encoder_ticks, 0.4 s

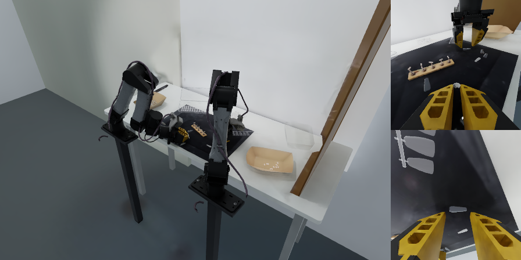R joints 31 110 71 -53 0 65, 284 -136 24, -3 -1 -100, -56 -83 2, 41. L joints -71 121 12 88 -28 -9, 183 14 21, 71 -63 -30, -67 -74 -2, 10. Camera -539 -682 777, 61 54 -58, 66 -75 -1
2402,3298,2858,1445,2049,2791,41,1236,3423,2182,3053,1729,1941,10

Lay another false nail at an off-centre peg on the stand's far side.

2402,3298,2858,1445,2049,2791,42,1233,3431,2188,3066,1723,1938,9
